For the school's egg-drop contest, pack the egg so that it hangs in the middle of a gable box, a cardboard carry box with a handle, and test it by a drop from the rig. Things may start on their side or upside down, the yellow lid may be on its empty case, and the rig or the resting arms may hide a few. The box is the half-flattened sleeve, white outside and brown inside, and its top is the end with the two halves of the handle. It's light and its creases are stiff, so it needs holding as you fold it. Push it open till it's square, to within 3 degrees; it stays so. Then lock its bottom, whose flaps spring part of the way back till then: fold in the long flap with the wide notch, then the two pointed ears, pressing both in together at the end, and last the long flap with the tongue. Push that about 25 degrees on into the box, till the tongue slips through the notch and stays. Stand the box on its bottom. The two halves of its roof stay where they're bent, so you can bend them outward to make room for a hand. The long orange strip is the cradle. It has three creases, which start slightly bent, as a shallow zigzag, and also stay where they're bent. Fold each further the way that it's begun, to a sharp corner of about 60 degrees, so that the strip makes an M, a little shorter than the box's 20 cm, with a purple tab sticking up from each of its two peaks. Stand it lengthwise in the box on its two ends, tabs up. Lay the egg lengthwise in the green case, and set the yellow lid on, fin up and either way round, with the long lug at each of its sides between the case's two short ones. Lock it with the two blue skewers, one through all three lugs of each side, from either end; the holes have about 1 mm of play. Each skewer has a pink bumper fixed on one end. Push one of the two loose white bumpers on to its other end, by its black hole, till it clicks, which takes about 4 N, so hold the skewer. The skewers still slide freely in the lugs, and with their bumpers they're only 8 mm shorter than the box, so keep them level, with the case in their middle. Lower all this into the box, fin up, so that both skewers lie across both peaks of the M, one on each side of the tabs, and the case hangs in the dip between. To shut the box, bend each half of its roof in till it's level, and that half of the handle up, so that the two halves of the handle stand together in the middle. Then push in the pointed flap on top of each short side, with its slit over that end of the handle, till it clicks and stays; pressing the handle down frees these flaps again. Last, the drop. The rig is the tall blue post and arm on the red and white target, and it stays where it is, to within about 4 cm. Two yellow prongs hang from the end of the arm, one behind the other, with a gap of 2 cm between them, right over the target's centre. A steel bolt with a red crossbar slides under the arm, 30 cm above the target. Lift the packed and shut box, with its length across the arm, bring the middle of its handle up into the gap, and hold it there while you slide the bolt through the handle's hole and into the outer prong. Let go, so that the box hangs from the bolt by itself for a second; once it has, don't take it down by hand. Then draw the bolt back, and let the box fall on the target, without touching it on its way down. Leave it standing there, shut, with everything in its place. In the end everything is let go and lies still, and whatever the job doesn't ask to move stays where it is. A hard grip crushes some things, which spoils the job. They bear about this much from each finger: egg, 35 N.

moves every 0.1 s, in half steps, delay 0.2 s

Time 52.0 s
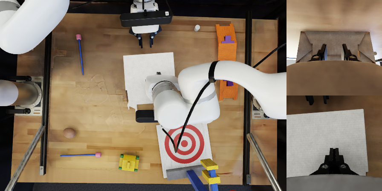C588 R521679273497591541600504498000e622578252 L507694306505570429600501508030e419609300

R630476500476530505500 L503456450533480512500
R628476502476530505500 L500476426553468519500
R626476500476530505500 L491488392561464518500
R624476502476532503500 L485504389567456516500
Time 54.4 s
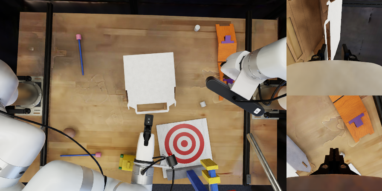C588 R579667271500600500586500449000e681584243 L510685234513520597498402521030e428614219

L503510556
L506504558
L504504558
L501504550
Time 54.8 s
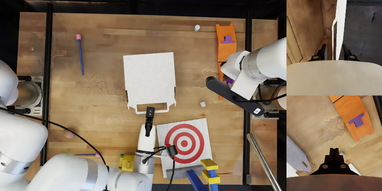C588 R579667271500600500586500449000e681584243 L511689242514520597498402521030e429614222

L501502542
L501502522
L498500506
hold
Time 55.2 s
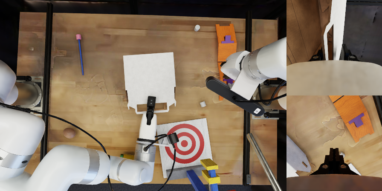C588 R579667271500600500586500449000e681584243 L512690252513520597498402520030e430611226

hold
L500496498500500500470
L500492498500500500470
L500490498500500500481
